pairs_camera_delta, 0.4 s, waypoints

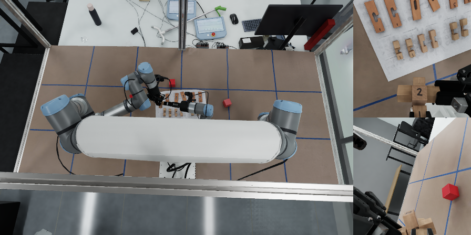R -73 -98 1477, -92 -16 36, 36 3 93, 18. L -124 -97 1449, 19 61 77, 92 16 -35, 18. Camera 1635, -1 -30 -95

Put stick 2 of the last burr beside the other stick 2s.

R: position x=+1 y=-1 z=+0 rotation rx=+12.5 ry=+2.0 rz=-4.9 grip=-17 | L: position x=+0 y=+0 z=+0 grip=-18
